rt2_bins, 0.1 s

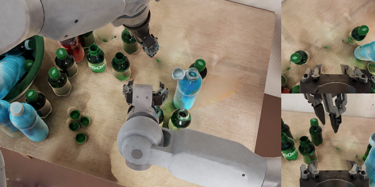R 524 45 108, 75 -2 -66, -4 -100 0, 74. L 594 50 171, 12 -15 -98, -77 -63 0, 49. Camera 119 37 977, 39 3 -92, 6 -100 0

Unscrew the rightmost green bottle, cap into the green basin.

0 128 128 128 128 128 128 69 129 114 127 127 128 133 128
